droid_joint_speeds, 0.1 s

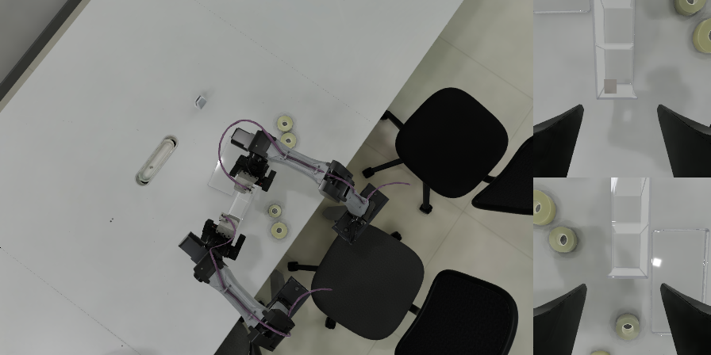R joints 12 124 111 -81 -43 -95, 377 -53 129, -20 65 -73, 96 28 -1, 86. L joints -1 94 75 -60 34 70, 321 156 135, 14 -56 -82, -96 -26 1, 86. Camera 261 7 1466, 6 -7 -100, -76 -65 0

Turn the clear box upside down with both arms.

[0.14, 0.00, -0.20, 0.30, 0.06, 0.25, 0.08, -0.14, 0.09, -0.20, 0.33, -0.03, -0.17, 0.08]
